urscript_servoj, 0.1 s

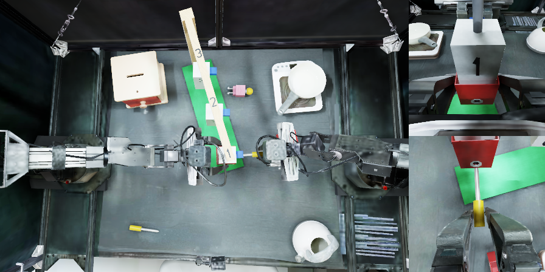R joints -13 -20 51 32 20 -41, 34 -122 134, -4 66 -75, 100 5 -1, 14. L joints 4 0 38 2 -12 -1, 27 -18 158, 3 -89 -46, -100 -4 0, 49. Camera 3 2 851, 11 5 -99, 1 -100 -5
servoj([-0.2227, -0.3570, 0.8910, 0.5510, 0.3535, -0.7084]) # right
rq_move(199) # right
servoj([0.0611, 0.0017, 0.6545, 0.0271, -0.2156, -0.0135]) # left
rq_move(62) # left

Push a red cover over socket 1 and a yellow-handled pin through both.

servoj([-0.2178, -0.3583, 0.8783, 0.5713, 0.3458, -0.7214]) # right
rq_move(255) # right
servoj([0.0620, 0.0006, 0.6590, 0.0344, -0.2370, -0.0193]) # left
rq_move(108) # left
